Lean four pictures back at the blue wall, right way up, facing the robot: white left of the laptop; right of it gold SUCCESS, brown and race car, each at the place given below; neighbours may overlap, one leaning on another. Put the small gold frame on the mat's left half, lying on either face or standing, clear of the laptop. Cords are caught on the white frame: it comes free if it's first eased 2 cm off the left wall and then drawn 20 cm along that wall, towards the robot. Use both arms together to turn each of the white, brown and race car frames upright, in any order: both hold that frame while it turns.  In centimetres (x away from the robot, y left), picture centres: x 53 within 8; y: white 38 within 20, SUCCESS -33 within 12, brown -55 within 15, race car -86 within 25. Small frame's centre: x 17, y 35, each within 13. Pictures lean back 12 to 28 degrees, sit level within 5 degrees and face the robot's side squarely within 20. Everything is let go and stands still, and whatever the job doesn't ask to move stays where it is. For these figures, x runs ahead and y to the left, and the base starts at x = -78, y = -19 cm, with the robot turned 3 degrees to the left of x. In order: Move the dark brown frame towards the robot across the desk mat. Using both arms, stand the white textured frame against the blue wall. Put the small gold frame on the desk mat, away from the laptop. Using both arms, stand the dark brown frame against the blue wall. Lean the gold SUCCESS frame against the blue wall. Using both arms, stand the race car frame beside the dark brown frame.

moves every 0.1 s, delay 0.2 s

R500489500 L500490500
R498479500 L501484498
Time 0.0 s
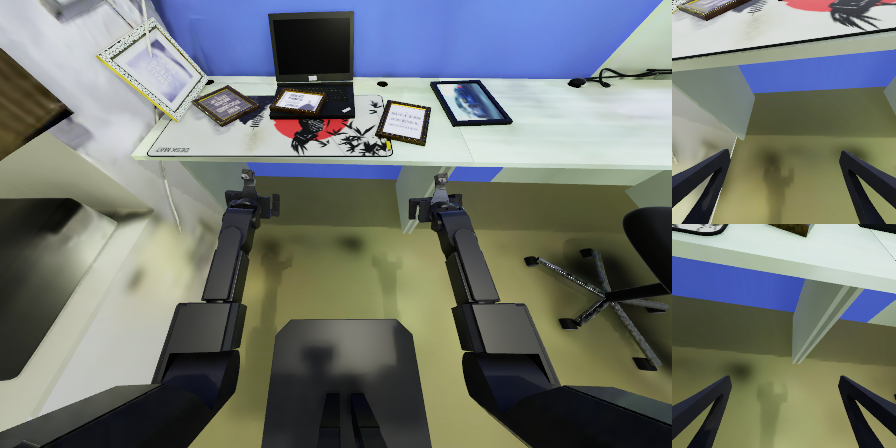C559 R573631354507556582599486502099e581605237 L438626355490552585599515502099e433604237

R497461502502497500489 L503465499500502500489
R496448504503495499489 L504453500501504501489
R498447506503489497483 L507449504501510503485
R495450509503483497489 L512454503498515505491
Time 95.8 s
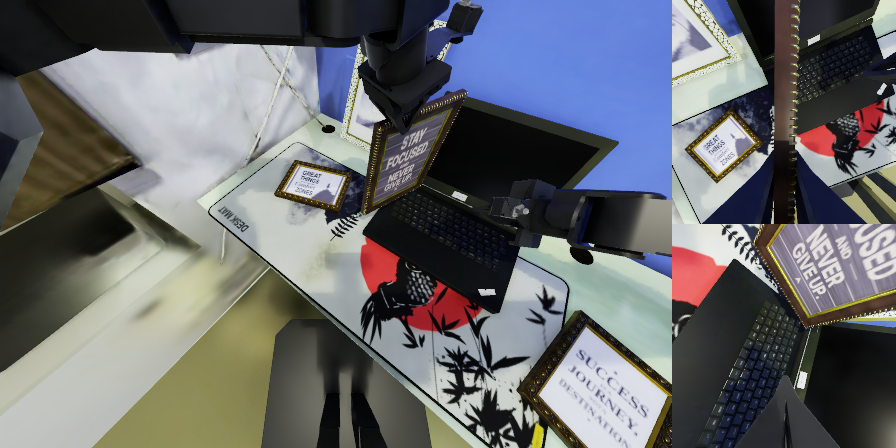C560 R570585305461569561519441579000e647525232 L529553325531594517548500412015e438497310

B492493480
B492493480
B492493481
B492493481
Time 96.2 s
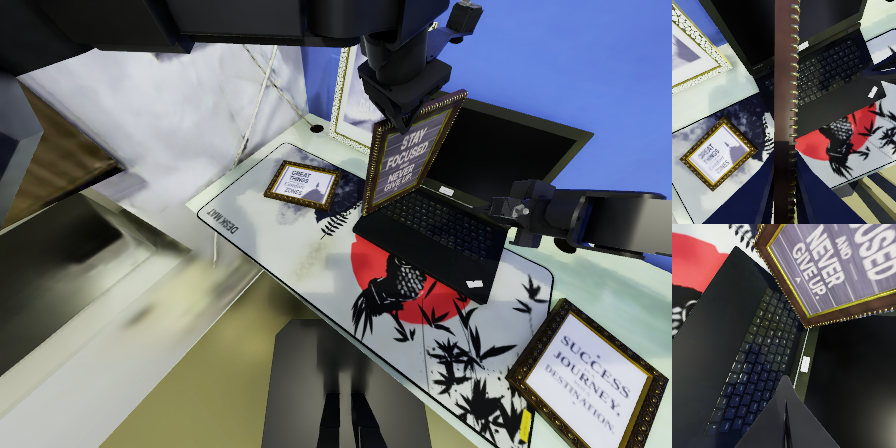C560 R568581303461569561518441579000e646521231 L527550322531594517549500413015e436493307

B492492481
B493492480
B493492480
B493492480
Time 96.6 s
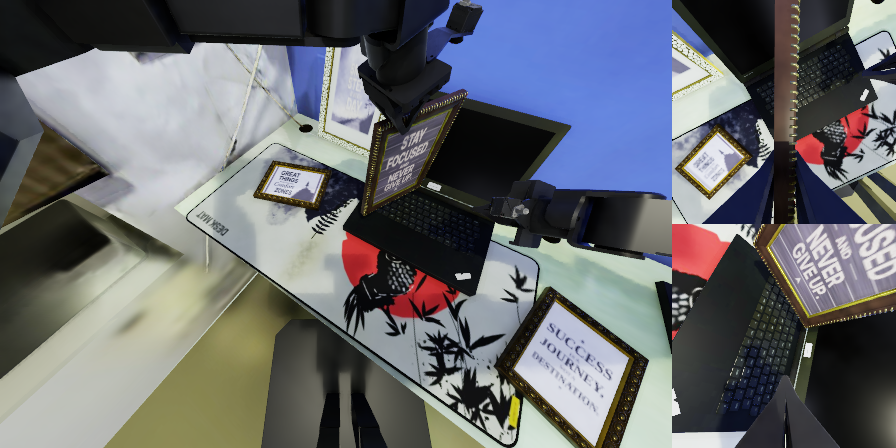C560 R572587305460569560518441579000e650527233 L531556324531594517549500413015e440500308

B492493480
B492493480
B492493480
B492493480
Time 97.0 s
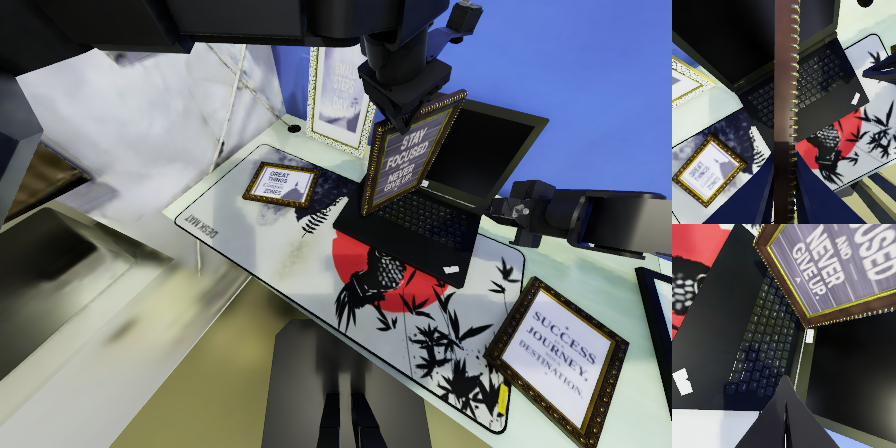C561 R570584305461569561519441579000e647524232 L529553325531594517548500412015e438497310

B492492481
B492492481
B492492481
B492492480
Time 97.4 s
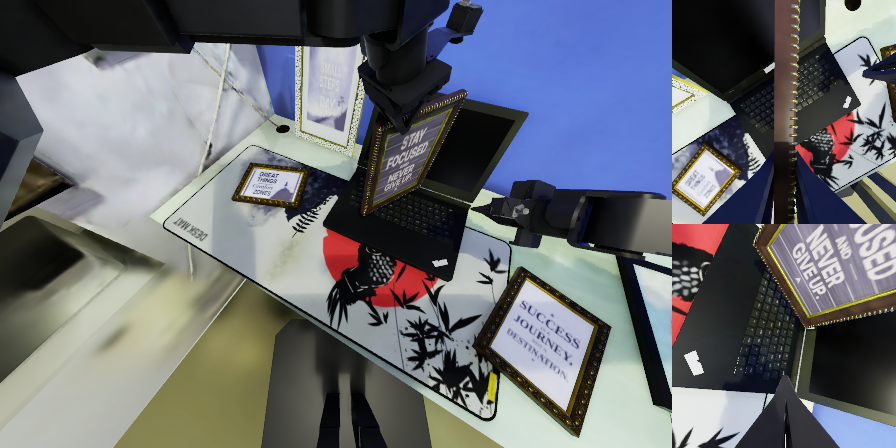C559 R569584309460569560517441579000e647524238 L528553328531594517550500413015e437496311

B492493480
B492493480
B493493480
B493492480
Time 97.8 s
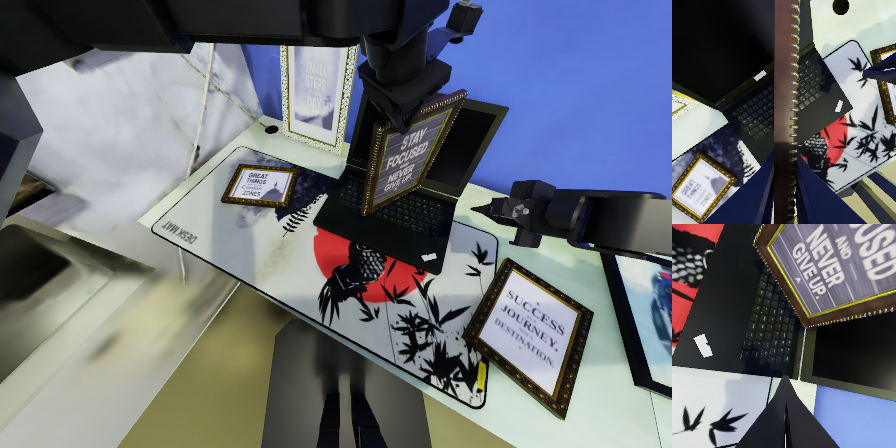C560 R571586305461569561519441579000e649526233 L530554325531594517549500413015e439498310

B493492481
B492492480
B492492480
B492492480
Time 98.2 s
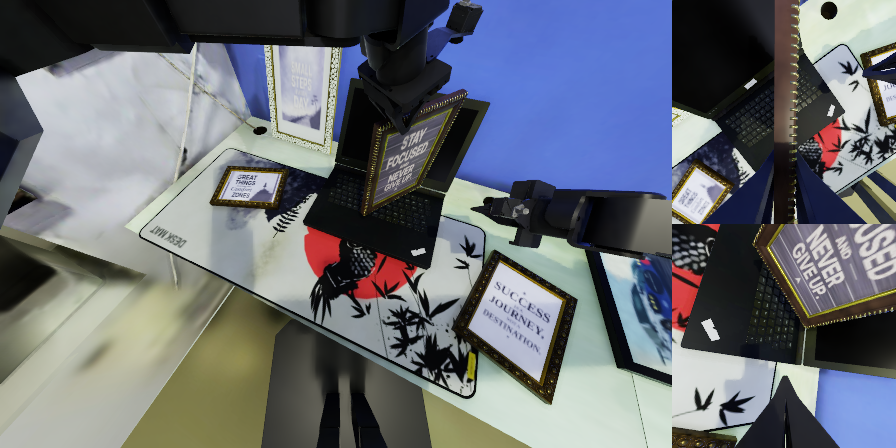C559 R569583306461569561519441579000e646523233 L528551325531594517548500412015e437495310

B492492480
B492493480
B492493481
B492493481
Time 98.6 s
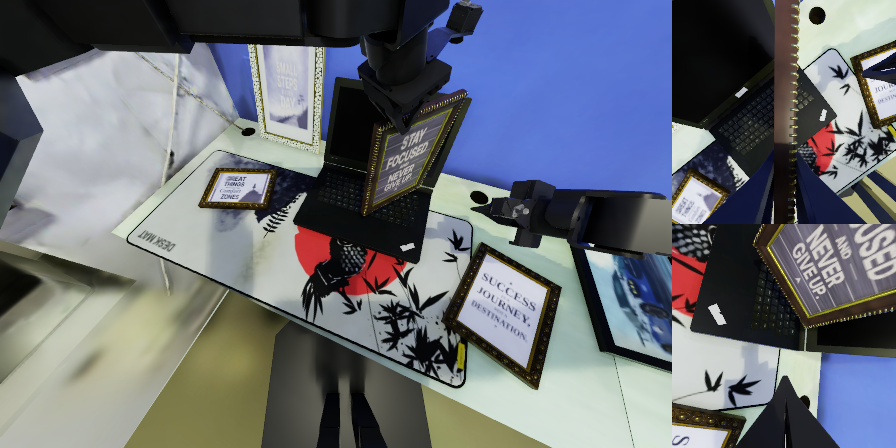C559 R567585307460569560518441579000e646526235 L527554326531594517549500413015e436498309

B492492481
B492492481
B493492480
B493492480
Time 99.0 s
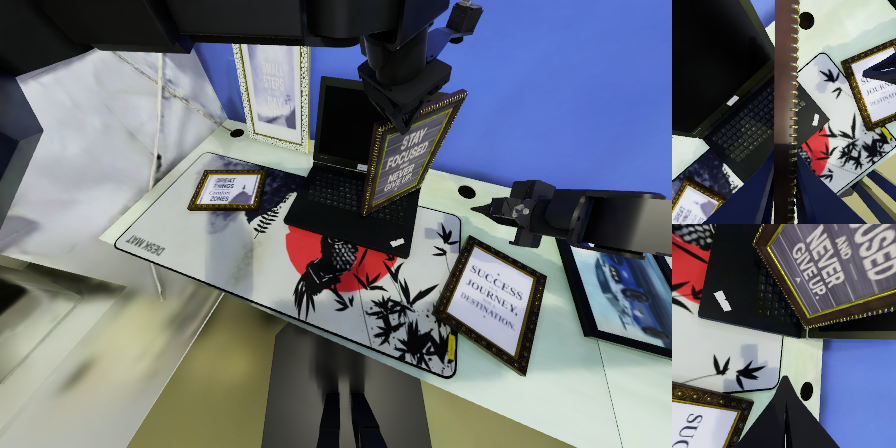C560 R570583305461569561518441579000e648523233 L529551324531594517549500413015e438495308

B493492480
B492492480
B492492480
B492492480
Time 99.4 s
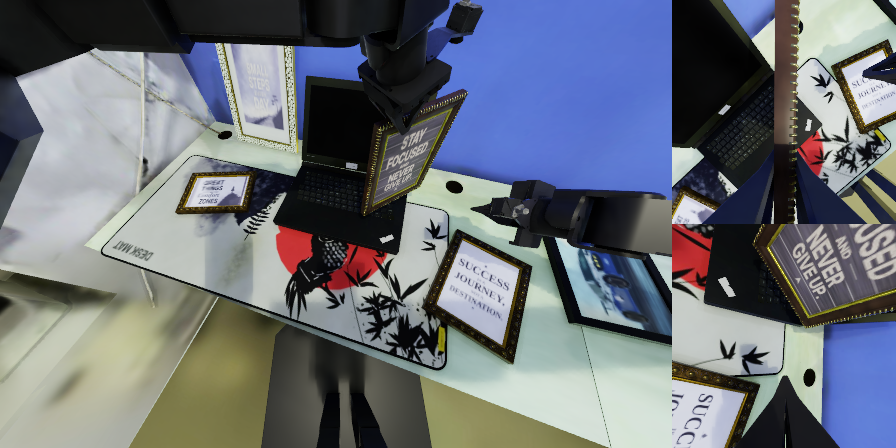C560 R567584305460569560517441579000e646524234 L526553324531594518550500413015e435496307

B492492480
B492492480
B492492480
B492492481
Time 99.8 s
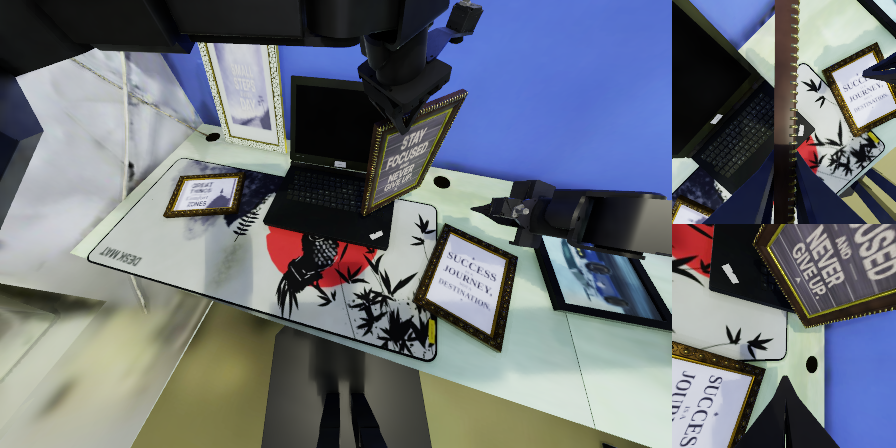C560 R572584305460569560518441579000e650524233 L531552324531594517549500413015e440496308

B493492480
B493493481
B493493481
B492493480
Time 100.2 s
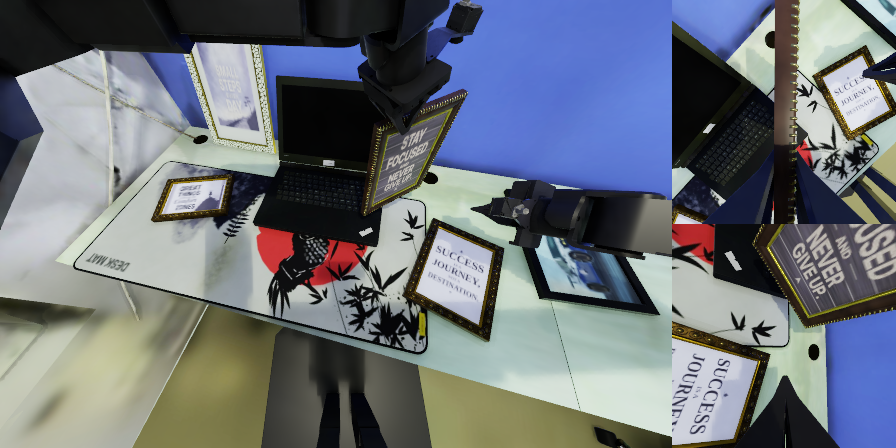C560 R569584307461569561518441579000e647524235 L528553326531594517549500413015e437496310

B492492480
B492492480
B492492480
B493492480
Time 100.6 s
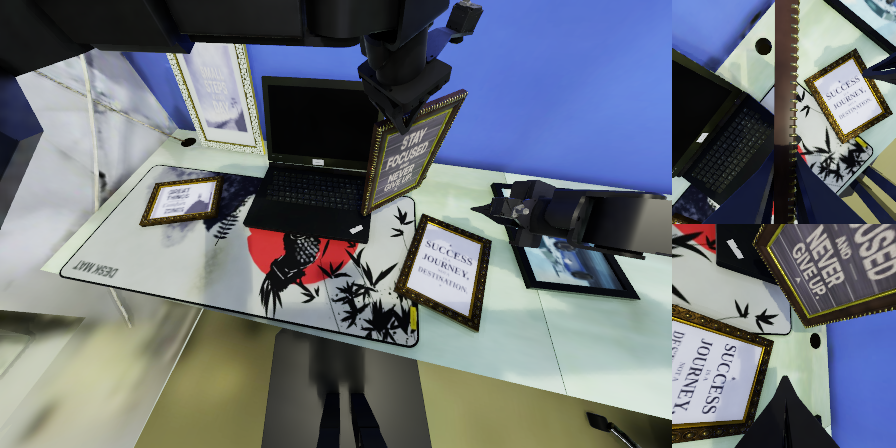C560 R571581309461569561518441579000e649521237 L531549329531594517549500413015e440493313

B493492480
B493492480
B492492481
B492492481
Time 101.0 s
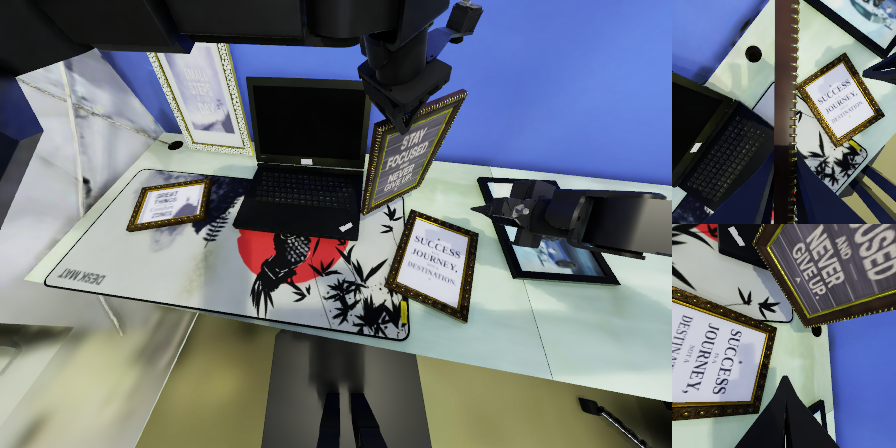C561 R574588307460569560517441579000e653528236 L532557326531594518550500414015e442500308

B492492480
B492492480
B493492480
B493492480
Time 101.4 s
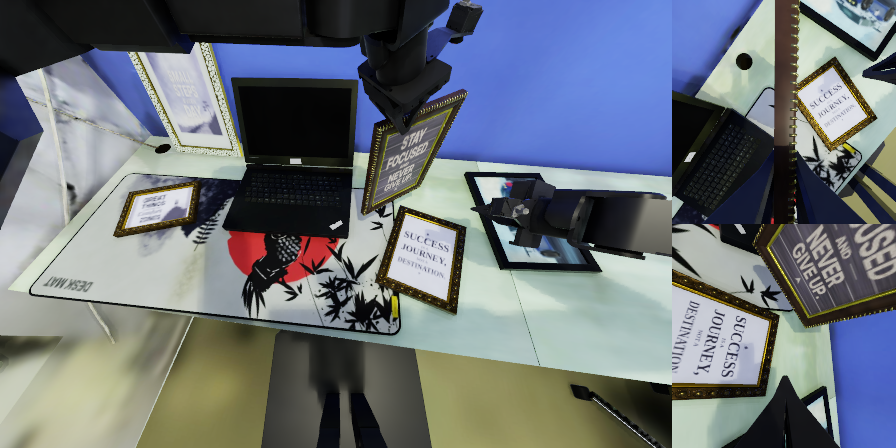C560 R574585307461569561518441579000e651525235 L533553326531594517549500413015e442497311

B493492480
B492492481
B492492481
B492492481
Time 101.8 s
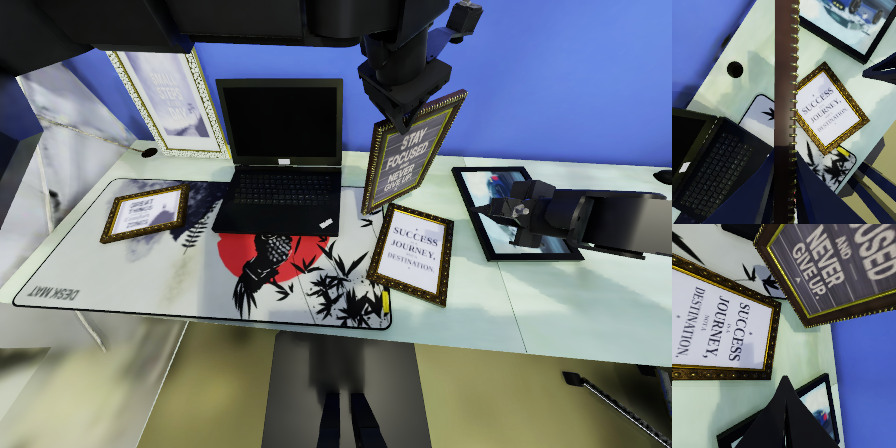C560 R573587310461569561519441579000e650527237 L532556329531594517548500413015e441499314

B493492480
B495489486
B497486491
B499483496
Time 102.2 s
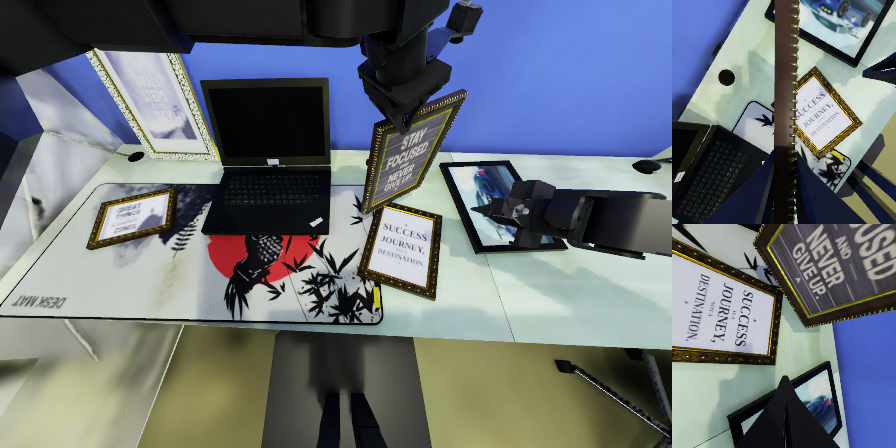C560 R568583307460569560518441579000e646523236 L527552326531594517550500413015e436495309

B500481498
B500480499
B500480499
B501480499
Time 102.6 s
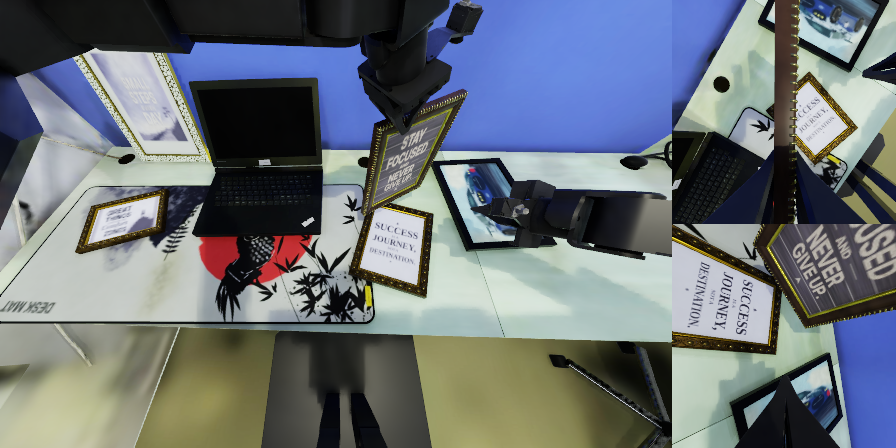C560 R568586304460569560517441579000e646526232 L527554323531594517550500413015e436498306

B501480499
B501480499
B501480499
B502480499
